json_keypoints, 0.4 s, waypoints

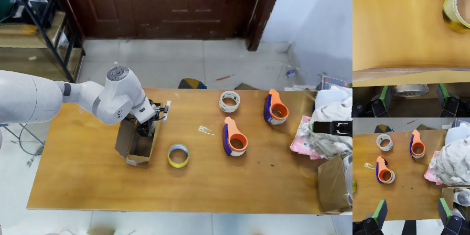R 349 -410 386, 46 2 -89, -2 -100 -3, 87. L 511 102 45, -4 -22 -98, -99 15 1, 79. Camera 69 -10 954, 47 1 -88, 2 -100 0
{"right": {"points": [293.5, -412.3, 492.5, 349.9, -357.0, 387.6, 348.1, -463.7, 384.7]}, "left": {"points": [515.9, 128.0, 162.0, 462.6, 109.4, 45.2, 560.1, 94.8, 44.7]}}

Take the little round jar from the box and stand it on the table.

{"right": {"points": [293.3, -412.4, 492.5, 349.8, -356.7, 387.6, 348.1, -464.2, 384.7]}, "left": {"points": [519.6, 124.5, 154.1, 467.5, 107.7, 36.5, 565.1, 93.7, 36.5]}}
